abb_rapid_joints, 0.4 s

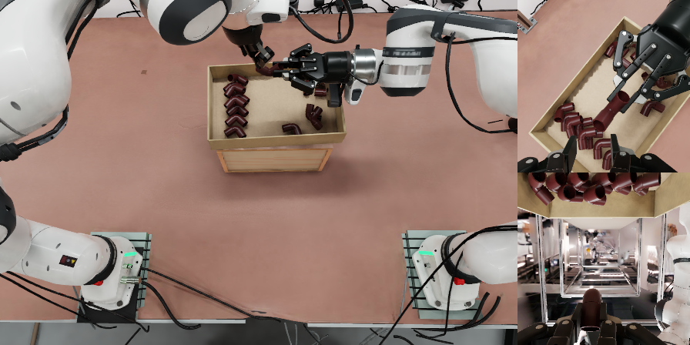R joints 16 4 18 -128 113 115 42, 428 -1 402, -1 100 1, -100 -1 1, 22. L joints -14 3 -36 -93 7 107 -4, 418 58 462, 20 -11 -97, -74 -67 -8, 40. Camera -55 34 1047, 32 2 -95, -1 -100 -2
T_ROB_R: MoveAbsJ [16.2,4.2,17.9,-127.7,113.1,114.6,42.2], vmax, fine, tool0;
T_ROB_R: g_MoveTo 22.1;
T_ROB_L: MoveAbsJ [-14.1,2.7,-36.1,-92.7,6.9,106.9,-4.0], vmax, fine, tool0;
T_ROB_L: g_MoveTo 40.4;

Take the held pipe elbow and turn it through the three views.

T_ROB_R: MoveAbsJ [16.5,3.2,17.8,-128.5,113.8,115.1,41.4], vmax, fine, tool0;
T_ROB_R: g_MoveTo 0.7;
T_ROB_L: MoveAbsJ [-14.3,3.8,-35.9,-91.7,4.4,106.6,-6.7], vmax, fine, tool0;
T_ROB_L: g_MoveTo 40.3;
